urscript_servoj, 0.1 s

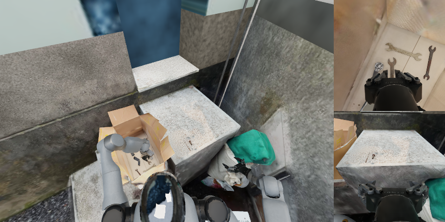R joints -144 49 111 122 54 -31 -48, 296 -464 345, 75 29 -59, 37 -93 1, 102. L joints 145 74 -57 -85 -36 5 36, 474 157 39, 0 0 -100, -77 64 0, 22. Camera -75 -17 1319, 67 -3 -74, -7 -100 -2
servoj([-2.5075, 0.8514, 1.9372, 2.1303, 0.9416, -0.5402, -0.8405]) # right
rq_move(0) # right
servoj([2.5246, 1.2836, -0.9886, -1.4830, -0.6273, 0.0936, 0.6270]) # left
rq_move(200) # left

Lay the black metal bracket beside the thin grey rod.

servoj([2.4796, 1.1830, -0.9737, -1.4947, -0.6195, 0.0741, 0.6566]) # left
rq_move(155) # left
